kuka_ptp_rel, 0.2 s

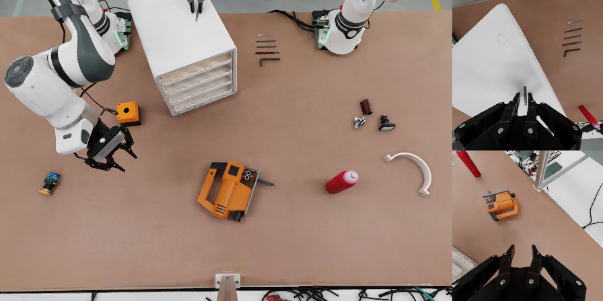R joints 4 12 15 -114 14 145 -44, 630 -281 257, 23 30 -93, 79 -61 0, 45. L joints -54 13 -39 -104 31 111 84, 100 -85 309, 34 0 -94, 13 99 4, 23. Camera 868 15 1010, -34 -1 -94, 1 100 -1

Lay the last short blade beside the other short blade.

R: GRIP(45.1)
L: PTP_REL {A1 0.09, A2 0.01, A3 -0.03, A4 0.05, A5 -0.20, A6 -0.07, A7 0.26}
L: GRIP(0.0)
